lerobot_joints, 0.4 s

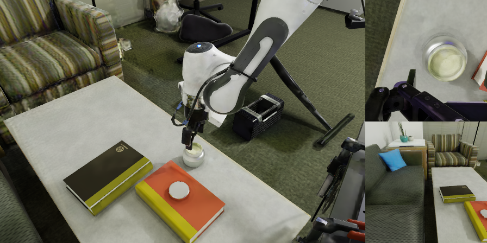R joints -33 76 22 -88 -51 154 9, 596 -103 99, 0 0 -100, -18 98 0, 89. Camera 236 446 756, 45 -60 -66, -80 -60 0
{"j1.pos": -33.2, "j2.pos": 75.6, "j3.pos": 21.8, "j4.pos": -87.8, "j5.pos": -51.5, "j6.pos": 154.5, "j7.pos": 8.8, "grip.pos": 100}

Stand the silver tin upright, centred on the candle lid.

{"j1.pos": -32.6, "j2.pos": 76.4, "j3.pos": 21.5, "j4.pos": -86.9, "j5.pos": -51.8, "j6.pos": 154.5, "j7.pos": 9.2, "grip.pos": 100}
